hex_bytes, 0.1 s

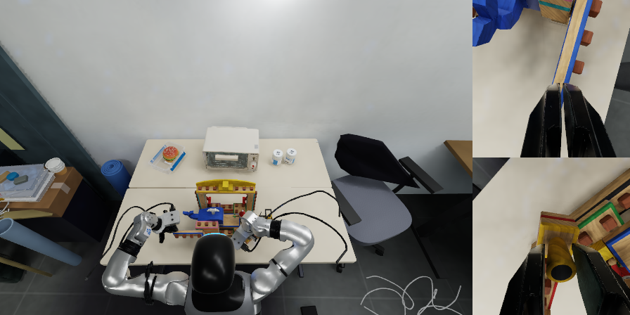R 52 918 320, -1 100 0, -76 0 65, 21. L -245 891 336, 48 87 13, 26 0 -97, 2. Camera 1030, 0 78 63, 100 -1 0

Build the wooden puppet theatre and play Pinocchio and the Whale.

800800800800800800BF27E47FC81F80B8077FCF89
